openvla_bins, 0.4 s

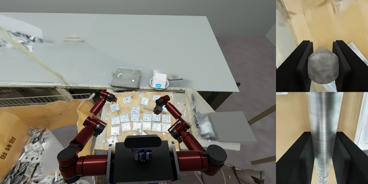R 176 187 1429, -27 48 83, -27 79 -55, 18. L -272 83 1444, 12 26 96, 95 25 -18, 19. Camera 1305, -1 -57 -82

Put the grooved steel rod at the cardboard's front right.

128 117 112 128 128 128 0 128 119 111 128 129 130 0
